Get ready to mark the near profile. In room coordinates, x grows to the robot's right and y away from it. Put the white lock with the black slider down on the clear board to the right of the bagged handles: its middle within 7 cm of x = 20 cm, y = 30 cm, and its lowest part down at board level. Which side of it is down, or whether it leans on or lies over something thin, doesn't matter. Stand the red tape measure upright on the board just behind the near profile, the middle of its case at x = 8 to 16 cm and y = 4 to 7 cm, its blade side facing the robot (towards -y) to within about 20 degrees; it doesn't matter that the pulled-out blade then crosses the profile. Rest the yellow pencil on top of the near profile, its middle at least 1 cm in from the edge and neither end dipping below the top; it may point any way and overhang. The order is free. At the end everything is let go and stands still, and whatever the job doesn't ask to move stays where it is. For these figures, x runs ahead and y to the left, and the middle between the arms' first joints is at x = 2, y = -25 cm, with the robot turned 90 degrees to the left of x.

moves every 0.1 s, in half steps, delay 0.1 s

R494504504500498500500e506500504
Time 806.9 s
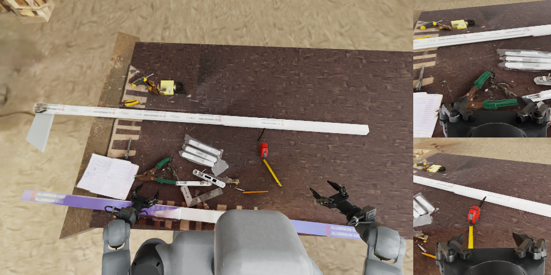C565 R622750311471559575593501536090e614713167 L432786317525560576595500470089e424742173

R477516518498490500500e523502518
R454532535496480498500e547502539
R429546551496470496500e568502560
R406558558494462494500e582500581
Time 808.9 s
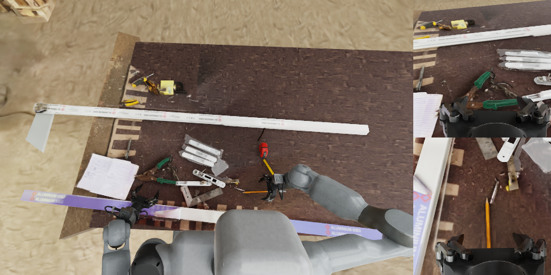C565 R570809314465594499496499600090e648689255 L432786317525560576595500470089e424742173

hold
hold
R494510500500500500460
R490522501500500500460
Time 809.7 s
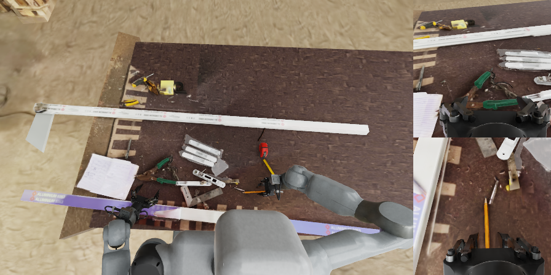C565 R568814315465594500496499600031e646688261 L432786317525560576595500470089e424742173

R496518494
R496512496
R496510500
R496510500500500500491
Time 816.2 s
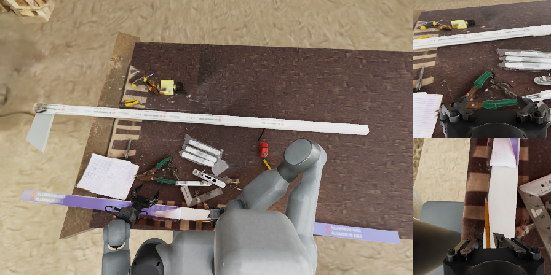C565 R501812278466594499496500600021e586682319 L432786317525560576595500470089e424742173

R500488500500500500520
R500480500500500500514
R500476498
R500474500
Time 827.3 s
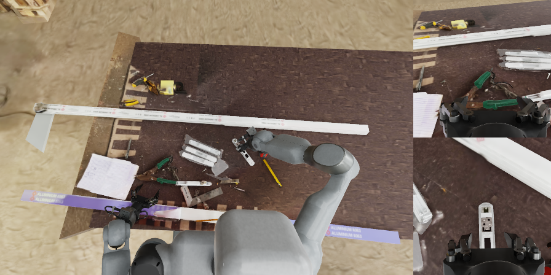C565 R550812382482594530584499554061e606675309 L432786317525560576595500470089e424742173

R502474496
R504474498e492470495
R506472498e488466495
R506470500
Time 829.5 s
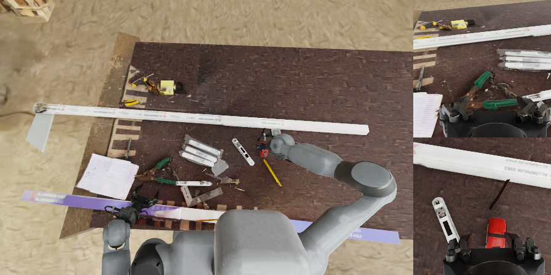C565 R580797374498594535599498511061e627670290 L432786317525560576595500470089e424742173

R515496487500508502500e517510481
R502500496
hold
hold
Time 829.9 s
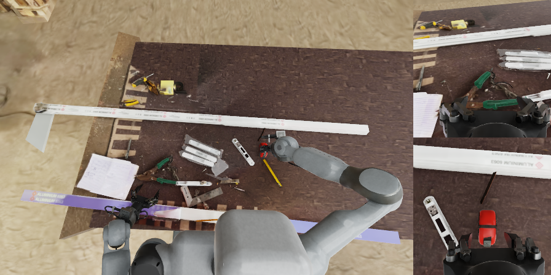C565 R583797371499594535600499505061e631673286 L432786317525560576595500470089e424742173

hold
R502508502500504500500
R500518506500506500500
R500526506498506500500
R500524506498506500500
R501524508500506500500
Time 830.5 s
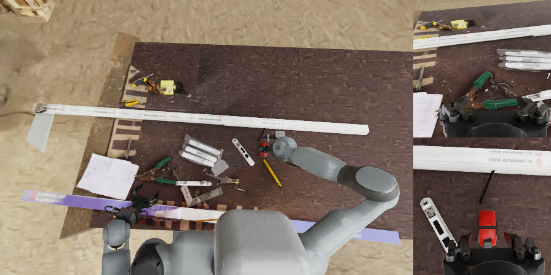C565 R584800372500594534600500501061e630674288 L432786317525560576595500470089e424742173

R499524508
R498526506500504498500e483502521
R499524508e483502521
R500524506
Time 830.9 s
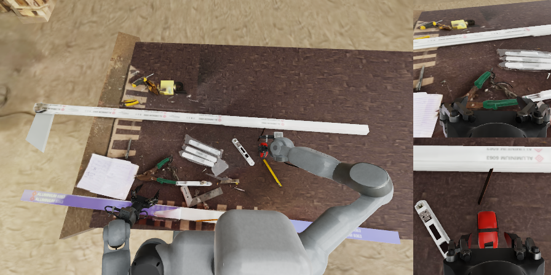C565 R583805374501594535600499498061e628676291 L432786317525560576595500470089e424742173

R503526508
R502522506498502500490
R502516504498502500490
R500508504500500500460
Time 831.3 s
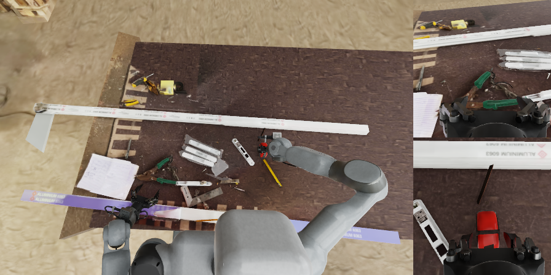C565 R584809374502594534600499497057e626677294 L432786317525560576595500470089e424742173

R498502504500500500460
R498500502500500500460
R502500502500500500466
R502500502500500500466
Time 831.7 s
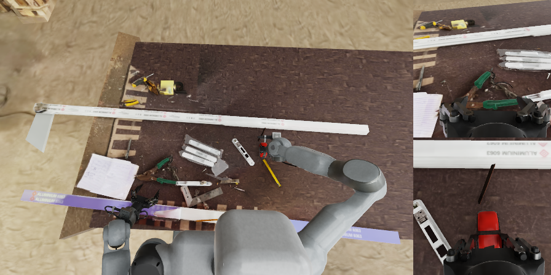C565 R583809375501594534600500497034e626677294 L432786317525560576595500470089e424742173

R502500502500500500466
R502494502
R502488502
R500480502
R498472502
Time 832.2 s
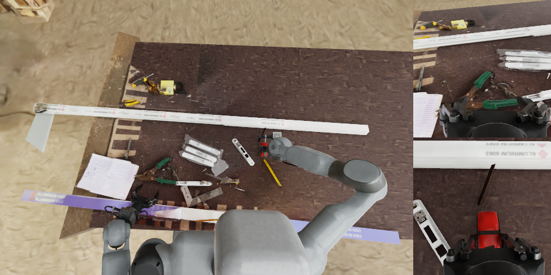C565 R584808375502594534600499497034e626677294 L432786317525560576595500470089e424742173

R496470500
R496470500
R494470498
R494470500
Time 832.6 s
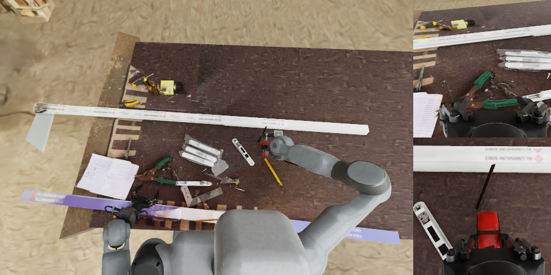C565 R584803374502594534600499497034e627674292 L432786317525560576595500470089e424742173

R492468501
R492468499
R494480500
R496490502
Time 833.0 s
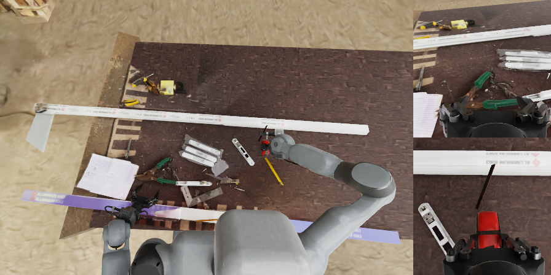C565 R583799374502594534600499497034e628672290 L432786317525560576595500470089e424742173

R496496500
R496496500
R496496500
R498496500
hold
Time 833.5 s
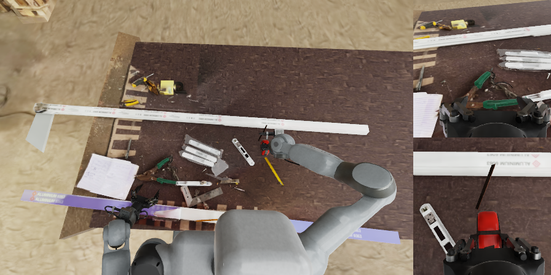C565 R583798374501594534600499497034e628672290 L432786317525560576595500470089e424742173

hold
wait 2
R492500501e498500504
R472504496504500498490e491504513
R439510488508500497490e484508523
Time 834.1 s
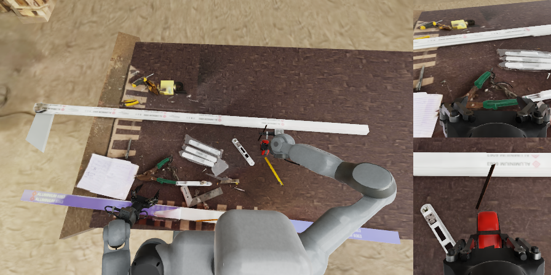C565 R582798374503593536600499496034e627673291 L432786317525560576595500470089e424742173

R408516470508498497490e474514536
R389516453508498497490e467520544
R375518432506500500490e459524549
R370518408504502502490e453530553
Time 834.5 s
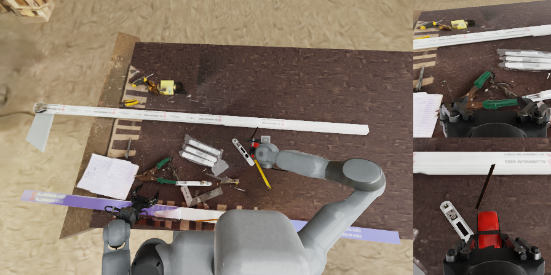C565 R565799369505591542600497494034e622675297 L432786317525560576595500470089e424742173

R374518384500504502490e451536553
R385514363496506504490e449540549
R400510350492506505490e449542546
R420506347490506505490e451542541
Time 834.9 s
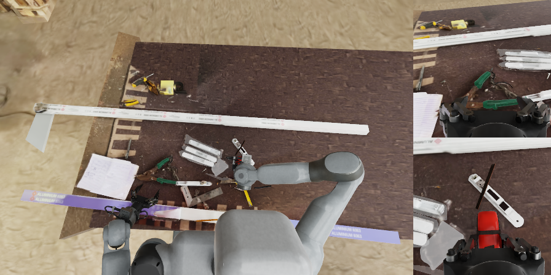C565 R544801346507590543599499486034e613682306 L432786317525560576595500470089e424742173

R438504356488506505490e454542535
R455502371486504503490e462538529
R471498400490504501490e469530520
R482498437494502500490e479518513
